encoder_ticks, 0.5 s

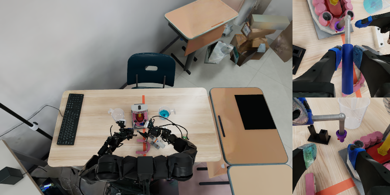R joints 30 24 -69 56 25 26 21, 307 35 113, 35 88 -32, 93 -37 -1, 44. L joints 1 -39 30 104 -60 11 32, 286 79 139, 57 -49 -66, -25 -87 43, 16. Camera -113 7 1295, 49 -2 -87, -2 -100 1
2390,2319,1268,2684,2336,2343,2292,44,2058,1603,2389,3237,1371,2172,2411,16

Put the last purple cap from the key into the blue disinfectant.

2398,2312,1265,2678,2333,2346,2286,45,2055,1545,2381,3226,1343,2063,2433,0
